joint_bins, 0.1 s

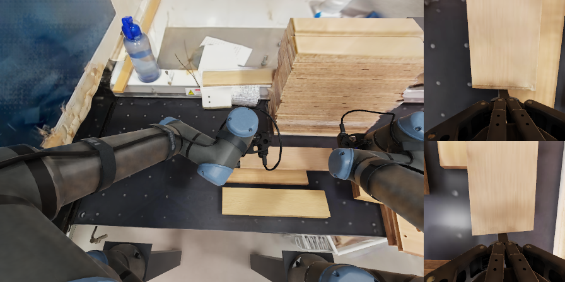R joints -95 -90 -137 -35 94 -96, 395 -455 60, 15 5 -99, 99 0 15, 0. L joints -120 -104 -120 -37 93 59, 393 -61 60, 15 -4 -99, -99 -2 -15, 0. Camera 78 4 742, 48 4 -87, 5 -100 -1

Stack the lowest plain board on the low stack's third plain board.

131 130 125 128 128 131 0 130 130 125 129 128 130 0
